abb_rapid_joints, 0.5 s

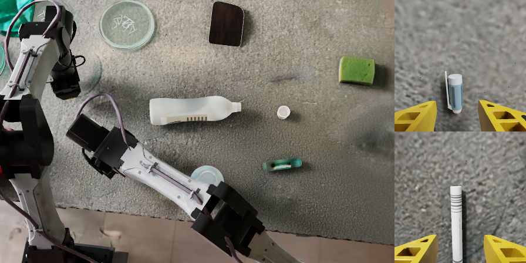R joints 63 144 129 -60 2 5, 250 207 37, 14 22 -97, 85 -53 0, 39. L joints 7 131 105 -67 -9 -108, 422 361 27, -7 16 -99, 90 43 0, 36. Camera 53 -19 1049, 27 3 -96, 12 -99 0
T_ROB_R: MoveAbsJ [63.0,144.0,129.1,-60.3,1.9,5.1], vmax, fine, tool0;
T_ROB_R: g_MoveTo 38.6;
T_ROB_L: MoveAbsJ [6.8,130.8,105.2,-67.1,-9.1,-108.3], vmax, fine, tool0;
T_ROB_L: g_MoveTo 36.2;

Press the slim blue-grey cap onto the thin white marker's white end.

T_ROB_R: MoveAbsJ [62.8,147.6,130.7,-58.1,1.7,5.1], vmax, fine, tool0;
T_ROB_R: g_MoveTo 37.3;
T_ROB_L: MoveAbsJ [7.6,131.9,102.9,-64.3,-8.9,-109.1], vmax, fine, tool0;
T_ROB_L: g_MoveTo 26.6;
